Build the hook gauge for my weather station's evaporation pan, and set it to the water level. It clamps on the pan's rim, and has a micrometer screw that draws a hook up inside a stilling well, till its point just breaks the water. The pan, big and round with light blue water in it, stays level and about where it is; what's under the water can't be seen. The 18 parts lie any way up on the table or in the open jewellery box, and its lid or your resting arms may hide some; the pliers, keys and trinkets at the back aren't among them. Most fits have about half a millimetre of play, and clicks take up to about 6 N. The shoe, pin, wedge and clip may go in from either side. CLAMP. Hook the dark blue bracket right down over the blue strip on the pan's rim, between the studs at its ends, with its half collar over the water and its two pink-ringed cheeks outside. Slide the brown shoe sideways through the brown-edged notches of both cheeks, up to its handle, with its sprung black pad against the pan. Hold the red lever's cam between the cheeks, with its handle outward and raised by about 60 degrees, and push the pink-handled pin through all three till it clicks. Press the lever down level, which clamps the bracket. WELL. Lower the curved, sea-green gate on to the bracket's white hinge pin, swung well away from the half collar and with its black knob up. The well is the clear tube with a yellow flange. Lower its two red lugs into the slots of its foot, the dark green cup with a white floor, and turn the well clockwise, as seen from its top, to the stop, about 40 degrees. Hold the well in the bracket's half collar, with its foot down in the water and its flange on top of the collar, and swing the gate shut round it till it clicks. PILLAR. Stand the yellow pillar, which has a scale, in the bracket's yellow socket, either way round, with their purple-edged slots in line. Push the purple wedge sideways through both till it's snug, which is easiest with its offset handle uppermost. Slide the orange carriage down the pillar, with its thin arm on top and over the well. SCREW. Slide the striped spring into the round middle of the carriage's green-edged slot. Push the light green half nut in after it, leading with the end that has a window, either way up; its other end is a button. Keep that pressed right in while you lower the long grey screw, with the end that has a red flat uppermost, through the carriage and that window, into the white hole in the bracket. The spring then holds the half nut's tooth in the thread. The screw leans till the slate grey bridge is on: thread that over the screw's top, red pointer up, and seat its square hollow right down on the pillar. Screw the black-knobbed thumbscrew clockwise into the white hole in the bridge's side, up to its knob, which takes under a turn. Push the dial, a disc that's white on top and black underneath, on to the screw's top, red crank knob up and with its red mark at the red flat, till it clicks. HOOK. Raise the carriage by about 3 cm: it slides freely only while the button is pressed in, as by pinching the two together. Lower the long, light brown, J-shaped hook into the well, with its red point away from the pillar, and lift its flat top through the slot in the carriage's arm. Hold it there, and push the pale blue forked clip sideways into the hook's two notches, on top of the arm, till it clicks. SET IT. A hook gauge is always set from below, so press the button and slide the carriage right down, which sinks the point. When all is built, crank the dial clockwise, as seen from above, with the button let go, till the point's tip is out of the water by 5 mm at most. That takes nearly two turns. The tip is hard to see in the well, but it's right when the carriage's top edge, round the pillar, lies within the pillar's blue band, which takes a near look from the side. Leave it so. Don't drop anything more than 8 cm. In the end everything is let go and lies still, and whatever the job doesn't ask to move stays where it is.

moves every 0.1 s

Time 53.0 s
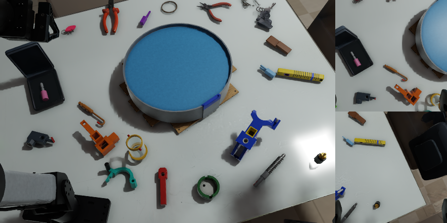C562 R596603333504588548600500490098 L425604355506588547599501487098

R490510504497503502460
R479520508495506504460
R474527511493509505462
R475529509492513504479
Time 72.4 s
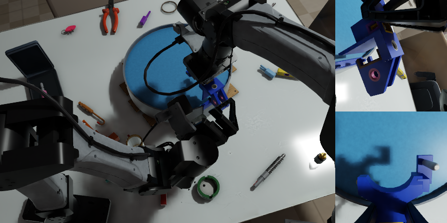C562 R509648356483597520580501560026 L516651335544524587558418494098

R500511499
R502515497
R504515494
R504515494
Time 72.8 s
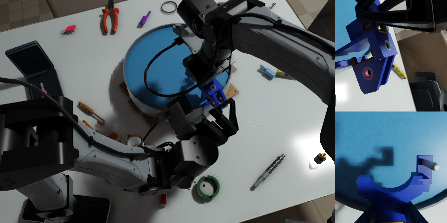C562 R508650356483596521580501560026 L516651335544524587558418494098

R503514495
R504514494
R504514494
R503514495
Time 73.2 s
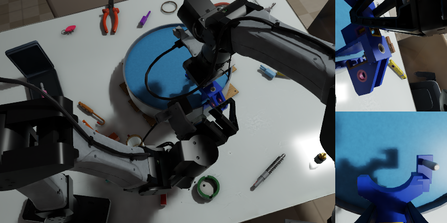C562 R508653356483596521580501560026 L516651335544524587558418494098

R503514495
R503512495
R504510494
R504509494
R504509494
R504509494
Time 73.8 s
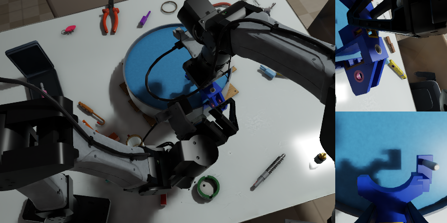C562 R508654357482596521580501560026 L516651335544524587558418494098

R504509494
R504509494
R504509495497500498490
R503509495497500498490
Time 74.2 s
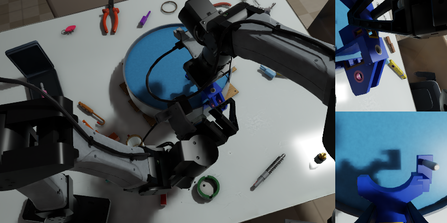C562 R508653356482596522580501560026 L516651335544524587558418494098

R503509495497500498490
R503509495497500498490
R503509495497500498490
R503509495497500498490
R503502495497500498490
R503495495497500498490
R502488497
R500481501
R498474502
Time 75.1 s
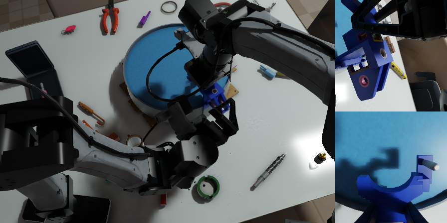C562 R509652355484597520580501560026 L516651335544524587558418494098

R499471502
R497480504
R495488507503500502490
R492492511505500503490
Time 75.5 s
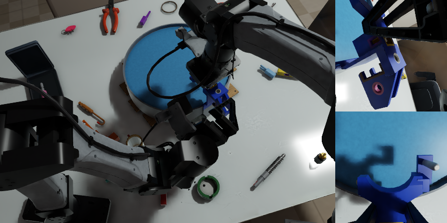C562 R511650353486598516580501560026 L516651335544524587558418494098

R492493511504500503490
R494494509503500502490
R495494508503500502490
R495493507503500502490
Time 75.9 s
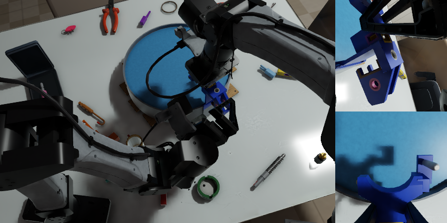C562 R510650354485597517580501560026 L516651335544524587558418494098

R495493507503500502490
R495493507503500502490
R495493507503500502490
R496493506
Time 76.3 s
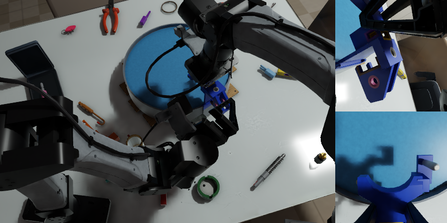C562 R509650355485597518580501560026 L516651335544524587558418494098

R497494505
R498495503
R499497502
R499498501
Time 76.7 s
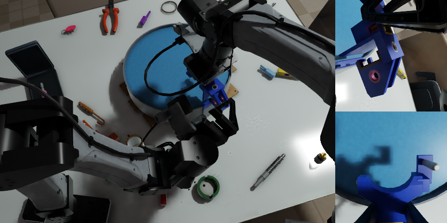C562 R509649355484597520580501560026 L516651335544524587558418494098

hold
hold
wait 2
R500504500
R500508501
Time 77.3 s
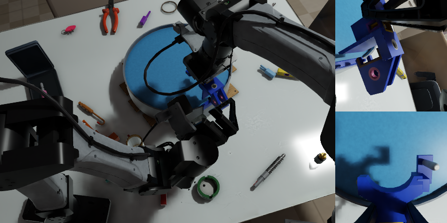C562 R508648356483596521580501560026 L516651335544524587558418494098

R501512499
R503516496
R505517493496500497490
R506518492496500497490
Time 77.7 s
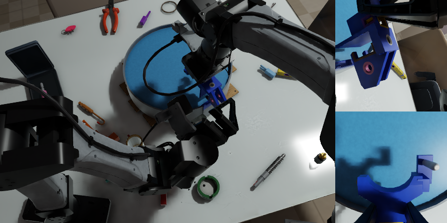C562 R507649357482596523580501561026 L516651335544524587558418494098

R506518492497500497490
R506519492497500498490
R506518492497500498490
R505517492497500498490
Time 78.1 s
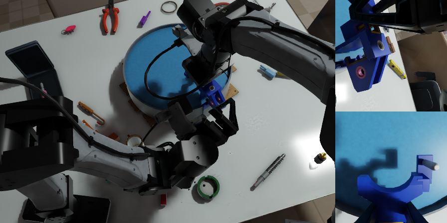C562 R508652357482596522580501561026 L516651335544524587558418494098

R505515492497500498490
R505513492497500498490
R505511492497500498490
R505510492497500498490
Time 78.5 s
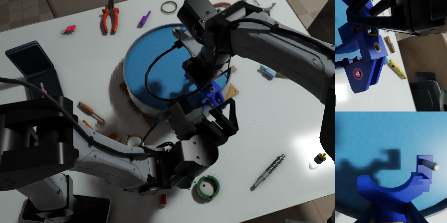C562 R508653357482596522580501561026 L516651335544524587558418494098

R505510492497500498490
R505510493497500498490
R505510493497500498490
R505510493497500498490
R505510493497500498490
